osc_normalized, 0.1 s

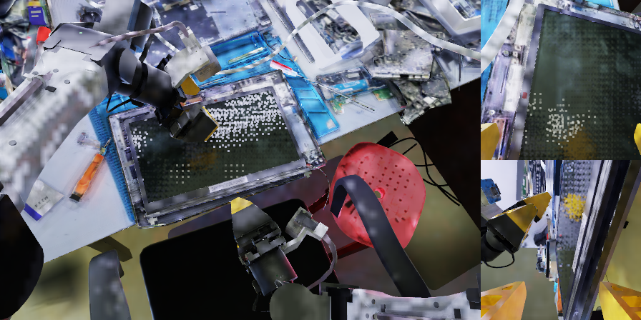R 277 30 48, 95 27 -14, -11 -13 -98, 52. L 471 63 67, -3 -73 -68, -94 -20 26, 94. Camera 157 109 591, 35 -16 -92, -19 -98 10

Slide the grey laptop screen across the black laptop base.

[0.004, -0.001, -0.011, 0.018, -0.011, -0.004, -0.09, -0.001, -0.004, -0.012, 0.000, 0.000, 0.000, -1.00]
